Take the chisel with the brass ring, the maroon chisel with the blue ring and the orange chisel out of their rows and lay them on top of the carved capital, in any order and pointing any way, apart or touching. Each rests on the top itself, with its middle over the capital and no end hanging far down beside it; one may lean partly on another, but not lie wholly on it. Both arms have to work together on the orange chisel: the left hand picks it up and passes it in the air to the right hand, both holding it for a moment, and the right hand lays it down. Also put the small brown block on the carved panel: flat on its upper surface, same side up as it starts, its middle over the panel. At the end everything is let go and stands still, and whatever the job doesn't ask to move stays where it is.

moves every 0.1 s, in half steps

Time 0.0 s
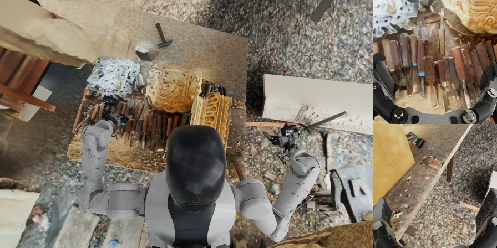C569 R616764348463529588593504537121e601773229 L418760370521561576597499474121e394764258

L501510514498492500500
L503522530496484500500
L508530541494482499490e483478532
L511534547492480501490e480474542
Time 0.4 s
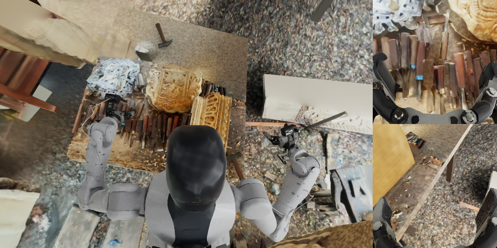C569 R616764348463529588593504537121e601773229 L418764377512564576599498486115e393763262

L505536547490478503488
L509534547492478501494
L511534549492478501491
L513536550492478499494e510488559
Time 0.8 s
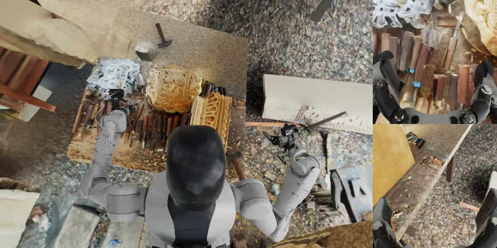C569 R616764348463529588593504537121e601773229 L419772386498569573600499504103e395762274

L511534549492478499491e510484559
L505532549492478503494
L509532549492478501491
L511534549494476499493
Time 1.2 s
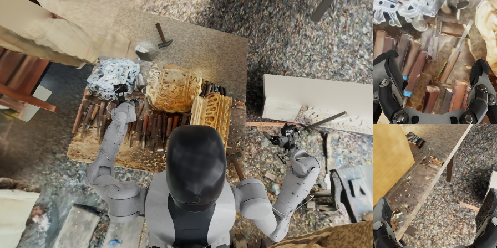C569 R616764348463529588593504537121e601773229 L420779396485572568598500521093e400760286

L511534547492476499490
L511536547492478499493e538486560
L509534549492478501491e542484561
L507534549492476501494
